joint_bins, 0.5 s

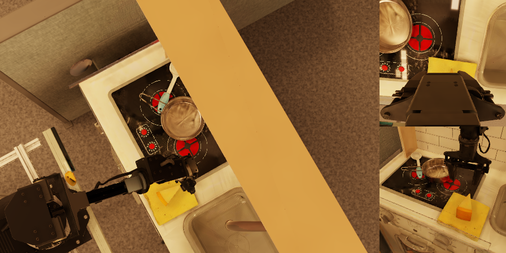R joints -8 7 25 1 55 -16, 291 -40 85, 1 0 -100, 12 -99 0, 46. Camera 273 -112 1296, 7 12 -99, 89 -46 0

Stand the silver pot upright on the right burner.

153 161 84 129 138 145 209
